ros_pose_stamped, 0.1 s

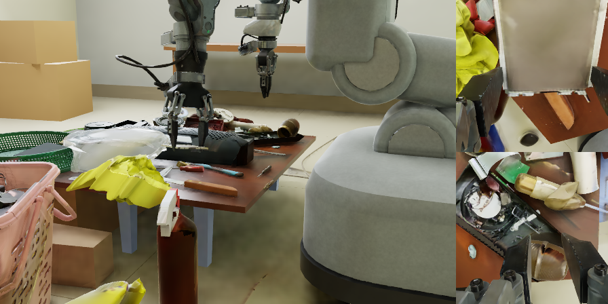R 261 -315 130, 0 -1 -100, -1 -100 1, 25. L 287 154 79, -4 19 -98, -53 -83 -15, 63. Camera -143 1069 318, 34 -91 -24, -94 -35 0
right_pose: {position: {x: 0.2607, y: -0.3153, z: 0.1304}, orientation: {x: 1.000, y: -0.005, z: 0.000, w: 0.004}}
right_gripper: {position: 0.0251}
left_pose: {position: {x: 0.2869, y: 0.1540, z: 0.0789}, orientation: {x: -0.956, y: 0.275, z: 0.044, w: 0.089}}
left_gripper: {position: 0.0628}

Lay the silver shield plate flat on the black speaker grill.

right_pose: {position: {x: 0.2605, y: -0.3151, z: 0.1303}, orientation: {x: 1.000, y: -0.005, z: 0.000, w: 0.004}}
right_gripper: {position: 0.0264}
left_pose: {position: {x: 0.2984, y: 0.1229, z: 0.1066}, orientation: {x: -0.972, y: 0.223, z: 0.035, w: 0.068}}
left_gripper: {position: 0.0521}
